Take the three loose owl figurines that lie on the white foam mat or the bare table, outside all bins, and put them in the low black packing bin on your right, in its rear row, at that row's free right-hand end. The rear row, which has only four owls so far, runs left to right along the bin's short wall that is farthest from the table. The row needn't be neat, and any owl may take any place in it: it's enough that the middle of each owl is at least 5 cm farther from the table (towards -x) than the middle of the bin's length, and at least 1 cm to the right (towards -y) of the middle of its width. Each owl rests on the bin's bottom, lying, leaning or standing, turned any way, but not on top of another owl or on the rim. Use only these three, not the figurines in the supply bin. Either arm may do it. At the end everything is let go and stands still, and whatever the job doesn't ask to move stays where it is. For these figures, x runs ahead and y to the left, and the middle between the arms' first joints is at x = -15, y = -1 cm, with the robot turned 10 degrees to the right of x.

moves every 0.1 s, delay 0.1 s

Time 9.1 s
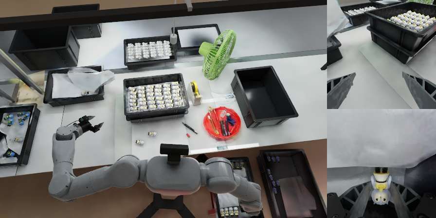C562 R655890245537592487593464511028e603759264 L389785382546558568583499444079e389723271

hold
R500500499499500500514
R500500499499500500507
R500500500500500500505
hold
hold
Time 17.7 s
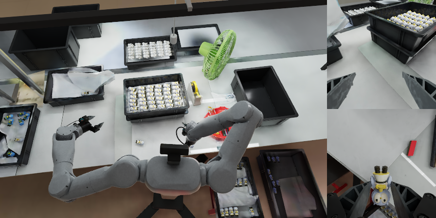C562 R547813344501600501572499570028e592686334 L389785382546558568583499444079e389723271

R567502476500520501490e562502446
R564504472499522501490
R562505471500522501490
R558507468501522501490
R556510465501523501490e524497445
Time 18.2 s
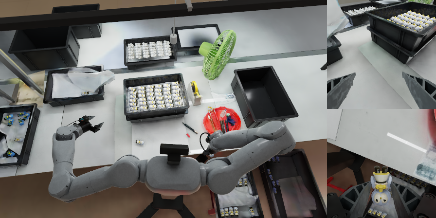C562 R580816328501600500591499541028e614685311 L389785382546558568583499444079e389723271

R552513461499515499490e510493466
R552515459498508496490
R550518453498506495490
R548520448497506494490
R542522443496505495490
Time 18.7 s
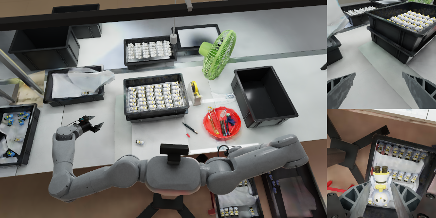C562 R604824306506600498597495524028e619685298 L389785382546558568583499444079e389723271

R537525441496505495490
R535526439496506495490
R534527438496506495490
R534527438495506495490
R533527438496506496490
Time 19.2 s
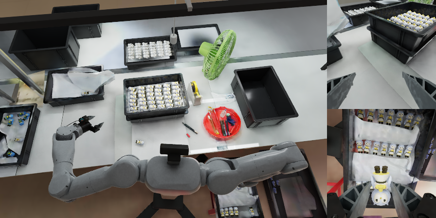C562 R621837277514599491598487516028e623696292 L389785382546558568583499444079e389723271

R533527439496506495490
R533527437495506495490
R530533445497504496490
R530538450498503498490
R520534464
